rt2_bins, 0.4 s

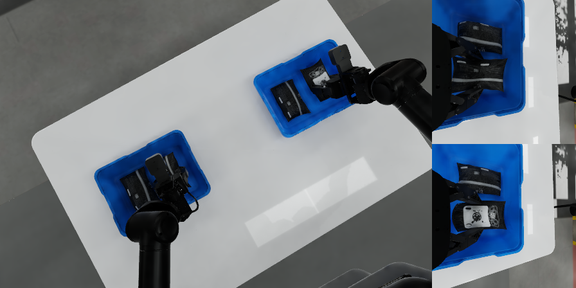R 523 -395 45, 41 0 -91, -2 -100 -1, 63. L 499 212 43, 40 -1 -91, -3 -100 0, 70. Camera 365 109 1167, 13 -7 -99, -48 -87 0

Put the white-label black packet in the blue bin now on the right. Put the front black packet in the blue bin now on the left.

0 128 128 115 128 128 128 196 128 128 116 128 128 128 179
